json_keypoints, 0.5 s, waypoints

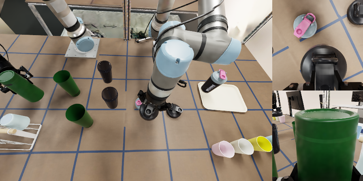R 513 -506 189, 62 74 -26, 77 -64 0, 75. L 629 115 227, 0 0 -100, 46 89 0, 31. Camera 819 15 709, -50 7 -86, 2 100 6
{"right": {"points": [438.9, -595.2, 219.9, 476.5, -475.6, 188.9, 549.7, -536.7, 188.5]}, "left": {"points": [628.9, 115.1, 347.1, 640.4, 137.3, 227.0, 617.2, 91.9, 227.2]}}

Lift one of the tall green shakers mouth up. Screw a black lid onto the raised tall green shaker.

{"right": {"points": [439.1, -595.4, 292.3, 492.2, -488.8, 261.0, 534.3, -523.9, 261.1]}, "left": {"points": [593.0, 92.1, 478.1, 594.2, 101.6, 358.1, 592.0, 81.7, 358.2]}}
